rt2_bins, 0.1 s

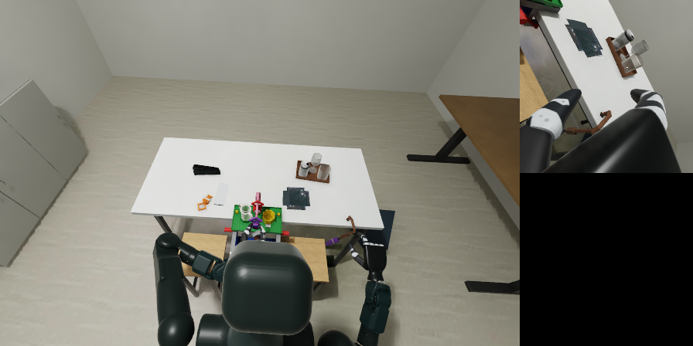R 393 -379 205, 84 39 -38, 53 -43 73, 51, tips 10 62 189, 26 129 188, 7 87 132, -14 98 127, -34 112 121. L 412 40 215, 100 -1 5, -2 -100 4, 22, tips 11 102 182, 1 133 194, 15 94 146, 37 102 140, 57 114 132. Camera -41 1 1134, 62 4 -78, 10 -99 2

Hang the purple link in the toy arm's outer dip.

0 128 128 128 128 128 128 114 128 128 128 128 128 128 128 128 128 128 128 128 128 128 128 133 128 129 128 127 128 246 128 128 128 128 128 128 128 128 128 128 128 128 128 128 128
